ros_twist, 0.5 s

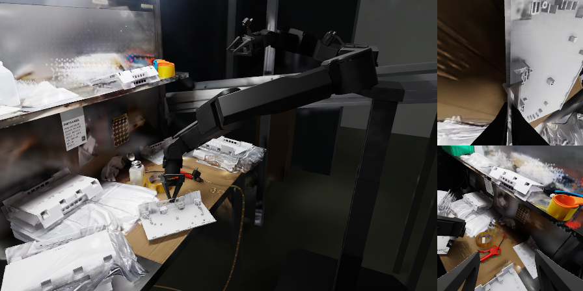R 487 -49 523, 66 68 -32, 74 -66 12, 58. L 514 423 50, -17 40 -90, -71 59 39, 3. Camera -25 1170 626, 40 -84 -38, -90 -43 0

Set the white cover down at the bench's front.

right_twist: {linear: {x: 0.000, y: 0.000, z: 0.000}, angular: {x: 0.00, y: 0.00, z: 0.00}}
right_gripper: {position: 0.060}
left_twist: {linear: {x: -0.001, y: 0.010, z: -0.024}, angular: {x: 0.00, y: 0.01, z: 0.01}}
left_gripper: {position: 0.000}
